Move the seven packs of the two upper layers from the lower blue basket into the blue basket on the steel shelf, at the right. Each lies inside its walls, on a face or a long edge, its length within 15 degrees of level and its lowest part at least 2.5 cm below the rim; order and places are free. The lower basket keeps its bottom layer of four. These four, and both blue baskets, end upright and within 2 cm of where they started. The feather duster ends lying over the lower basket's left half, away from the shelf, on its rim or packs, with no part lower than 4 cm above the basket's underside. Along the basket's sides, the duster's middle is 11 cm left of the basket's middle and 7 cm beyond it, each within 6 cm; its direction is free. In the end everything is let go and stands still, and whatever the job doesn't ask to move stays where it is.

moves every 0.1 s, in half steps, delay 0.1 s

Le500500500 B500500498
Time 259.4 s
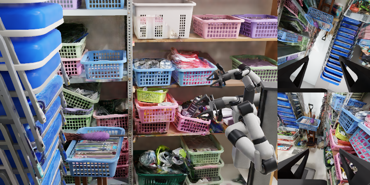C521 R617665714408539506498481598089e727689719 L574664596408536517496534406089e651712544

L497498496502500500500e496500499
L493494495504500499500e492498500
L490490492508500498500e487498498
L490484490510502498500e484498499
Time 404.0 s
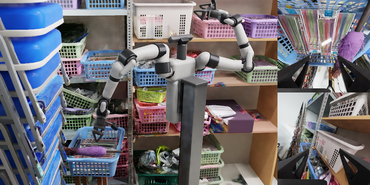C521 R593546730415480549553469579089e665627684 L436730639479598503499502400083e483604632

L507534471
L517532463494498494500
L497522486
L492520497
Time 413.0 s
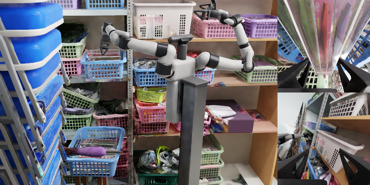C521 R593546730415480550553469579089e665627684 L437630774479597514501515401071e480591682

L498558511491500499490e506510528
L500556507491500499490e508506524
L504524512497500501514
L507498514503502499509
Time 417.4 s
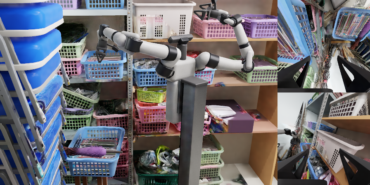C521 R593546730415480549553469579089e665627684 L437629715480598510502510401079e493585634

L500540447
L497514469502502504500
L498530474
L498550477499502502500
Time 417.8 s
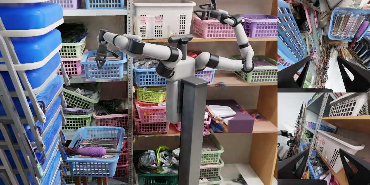C521 R593546730415480549553469579089e665627684 L437636708480598509501510400079e496587629

L501568469497502501500
L496538478
L500542483500502500500
L500556483
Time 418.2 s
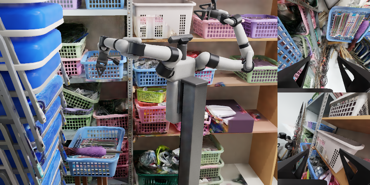C521 R593546730415480549553469579089e665627684 L438646703479597509499509400079e497590626

L501574474497504501500
L499548480
L498540484
L498554484499502502500
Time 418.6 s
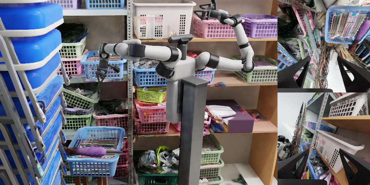C521 R593546730415480549553469579089e665627684 L438658700480598508496508400079e497591625

L501572474
L499548480
L498542484500502500500
L497554483
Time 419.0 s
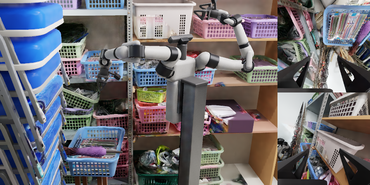C521 R593546730415480549553469579089e665627684 L439669696480598507495506400079e497593624

L501572474497502501500
L499548480
L497542486
L497554483501502503500
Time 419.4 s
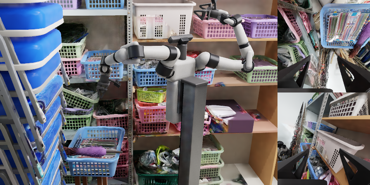C521 R593546730415480549553469579089e665627684 L439680692480598507494506400079e495594625

L503572473497504501500
L501548484
L498544489499502502500
L497556486499504502500
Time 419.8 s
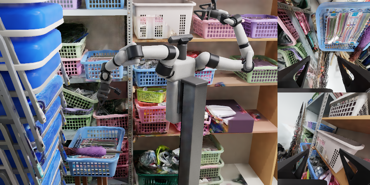C521 R593546730415480549553469579089e665627684 L439691688480598506492505400079e493595626

L502572475
L501548481
L494544484498502503500e481514507
L493556481498504503500e475518512
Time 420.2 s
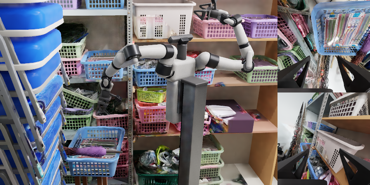C521 R593546730415480549553469579089e665627684 L440702685479598505489503401079e490596630

L507578468
L510556471
L497546483496504502505
L492554487499506504505
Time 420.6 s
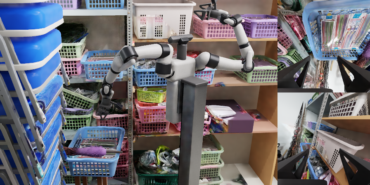C521 R593546730415480549553469579089e665627684 L442714681481598505489502401080e485599633

L497570479
L503550481
L493548488497502501500
L483552496
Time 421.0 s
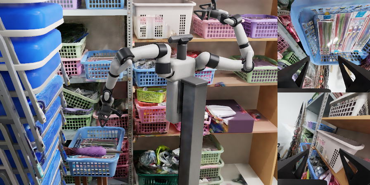C521 R593546730415480549553469579089e665627684 L442725677481598504487501401082e480603638

L487556494e470536523
L491544499499504502500e478532514
L494532491
L494528487
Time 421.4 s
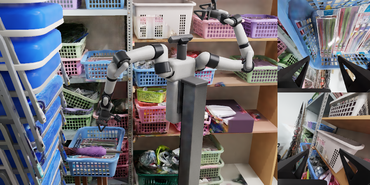C521 R593546730415480550553469579089e665627684 L440734677481598503486500401082e476609643

L486522500
L491520503
L488514507
L487512506
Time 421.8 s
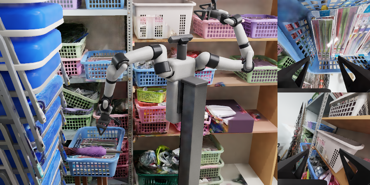C521 R593546730415480550553469579089e665627684 L440738676481598502485500401082e474612645

L487512506
L489514505
L489510505
L491506503
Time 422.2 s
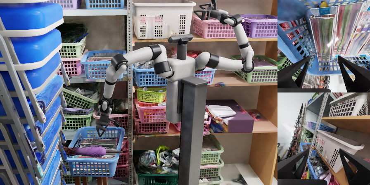C521 R593546730415480550553469579089e665627684 L439741676481598502485499401082e473613646

L491500506
L491498506
L491498506
L492498504
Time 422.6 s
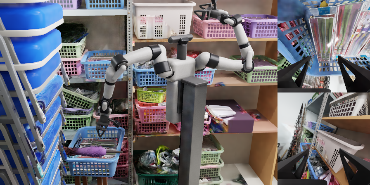C521 R593546730415480550553469579089e665627684 L438741676481598502485500401082e473614647

L495500504
hold
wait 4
L490524501500498500500
L481548504500496500500
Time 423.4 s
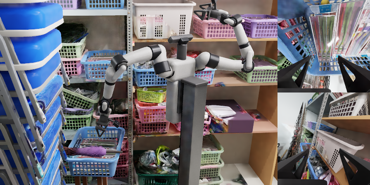C521 R593546730415480550553469579089e665627684 L436742677479598503485500401082e472616648

L486562503
L493566503499498497500
L494554501
L500542500
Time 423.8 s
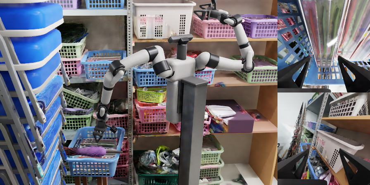C521 R593546730415480550553469579089e665627684 L432754678479598503487500401082e469625654

L500536500
L496534499
L500520500499500497472
L506508499499500497472
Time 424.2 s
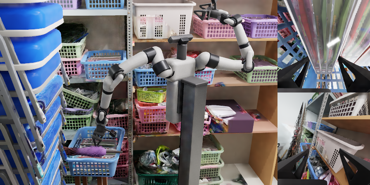C521 R593546730415480550553469579089e665627684 L431760678479598503487500401071e468631657

L503500499499500497484
L503500499499500497485
L504500501501500498485
L504500501500500500485
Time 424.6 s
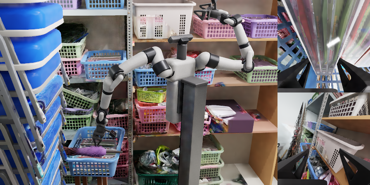C521 R593546730415480550553469579089e665627684 L431760678480598503487500401070e468631657

L502472497
L497442493
L491410496
L481390497
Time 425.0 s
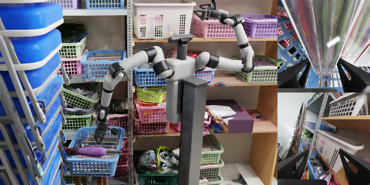C521 R593546730415480550553469579089e665627684 L433752678481598503486501401071e470624653

L483386496
L489390498
L491408496
L491424496
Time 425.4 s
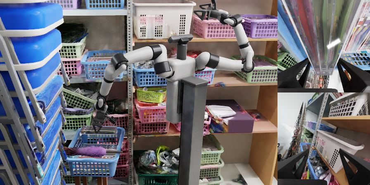C521 R593546730415480550553469579089e665627684 L432732678481598504488501401071e474611645

L495458497
L498484496
L499496494
L499496494
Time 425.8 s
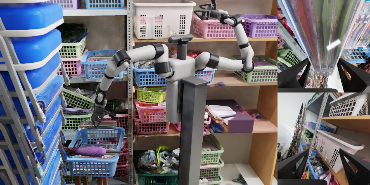C521 R593546730415480550553469579089e665627684 L431727678480598504488502401071e477606642

L499496494
L498496496
hold
hold
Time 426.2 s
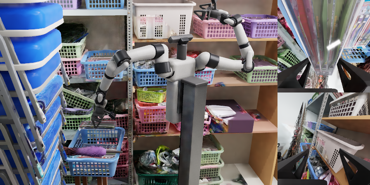C521 R593546730415480550553469579089e665627684 L431727678480598503488501401071e477605641

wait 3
L504462512501498498490
L506424523503496499490
L498396535506494502490
L495386540506494502490
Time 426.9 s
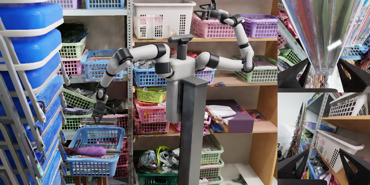C521 R593546730415480550553469579089e665627684 L433715680481598502489500401071e482601636

L498384542506494502490
L500384543508494503490
L502386540506494502490
L502386540506494502490
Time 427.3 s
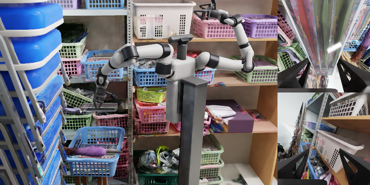C521 R593546730415480550553469579089e665627684 L434693688481598504492502400071e489596629

L502386540506496502490
L504388541506496502490
L504388541506496502490
L507388541506496499490
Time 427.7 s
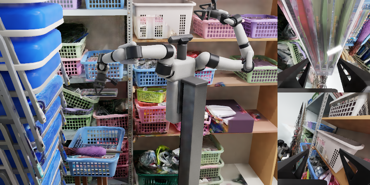C521 R593546730415480550553469579089e665627684 L435670695480598505496505400071e494594625

L505388539504496501490
L505388539506496502490
L504388541506496502490
L504388541504496501490
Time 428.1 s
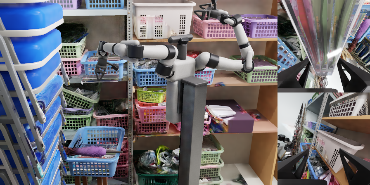C521 R593546730415480550553469579089e665627684 L436648702480598507499507400071e495591626

L505396554504496501490
L505402568506496499490
L503432574
L502458576
